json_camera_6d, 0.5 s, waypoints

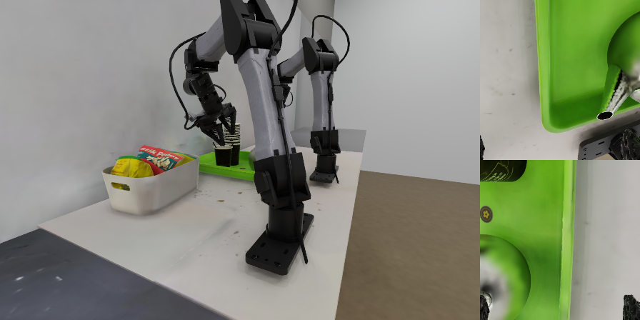R 120 -141 1054, -39 92 -1, 42 19 89, 70. L -42 -74 757, 37 82 43, 43 -56 70, 70. Camera 265, 1 -97 -24
{"right": {"position": [0.120, -0.141, 1.054], "rotation": [-0.819, -0.340, 0.463, 0.424, 0.186, 0.887], "gripper": 0.070}, "left": {"position": [-0.042, -0.074, 0.757], "rotation": [-0.820, 0.075, 0.567, 0.434, -0.564, 0.703], "gripper": 0.070}}

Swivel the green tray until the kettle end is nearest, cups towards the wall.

{"done": true}
